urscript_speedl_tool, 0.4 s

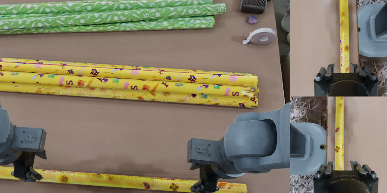R 109 919 194, -24 97 1, 6 0 100, 45. L -242 918 220, 14 99 0, -7 1 -100, 45. Camera 979, 0 92 40, 100 0 0

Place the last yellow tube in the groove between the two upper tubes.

speedl(in_tool([0.003, -0.015, 0.003, 0.00, 0.00, 0.00]), a=5) # right
rq_move(139) # right
speedl(in_tool([-0.002, 0.017, 0.004, 0.00, 0.00, 0.00]), a=5) # left
rq_move(141) # left
